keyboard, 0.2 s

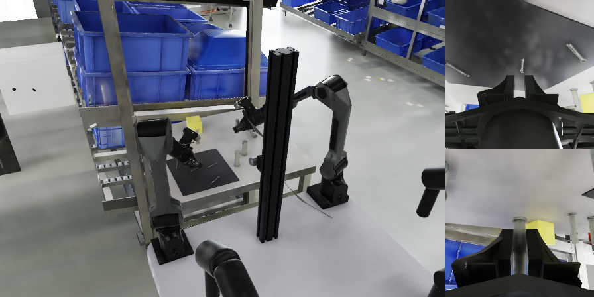R 64 794 1323, -57 65 51, -66 0 -75, 13. L -103 840 1134, 48 77 43, -68 1 73, 15. Camera 870, 0 56 83, 100 0 0

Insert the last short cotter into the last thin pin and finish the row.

R> x13 L> f7
